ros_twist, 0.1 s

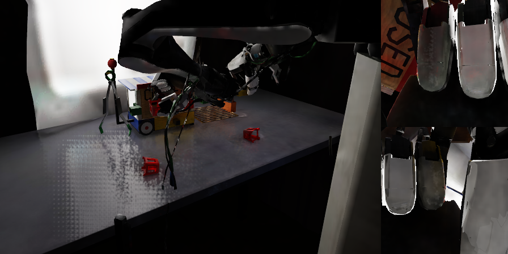R 431 -219 108, 15 10 -98, -98 17 -13, 14, tips 41 90 66, 42 50 71, 27 74 5, 41 73 -7, 56 69 -19. L 472 121 107, 43 6 -90, 90 -15 41, 32, tips 34 -102 74, 36 -44 77, 19 -74 13, 33 -75 -2, 47 -74 -14. Camera -288 583 412, 73 -56 -38, -61 -79 0

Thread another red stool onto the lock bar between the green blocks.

right_twist: {linear: {x: 0.000, y: 0.000, z: 0.000}, angular: {x: 0.00, y: 0.00, z: 0.00}}
right_gripper: {position: 0.000}
right_thumb: {thumb_x: 0.000, thumb_y: 0.000, thumb_z: 0.000}
right_index: {index_x: 0.000, index_y: 0.000, index_z: 0.000}
right_middle: {middle_x: 0.000, middle_y: 0.000, middle_z: 0.000}
right_ring: {ring_x: 0.000, ring_y: 0.000, ring_z: 0.000}
right_little: {little_x: 0.000, little_y: 0.000, little_z: 0.000}
left_twist: {linear: {x: 0.001, y: 0.005, z: 0.000}, angular: {x: 0.00, y: 0.00, z: 0.00}}
left_gripper: {position: 0.000}
left_thumb: {thumb_x: 0.000, thumb_y: 0.000, thumb_z: 0.000}
left_index: {index_x: 0.000, index_y: 0.000, index_z: 0.000}
left_middle: {middle_x: 0.000, middle_y: 0.000, middle_z: 0.000}
left_ring: {ring_x: 0.000, ring_y: 0.000, ring_z: 0.000}
left_little: {little_x: 0.000, little_y: 0.000, little_z: 0.000}
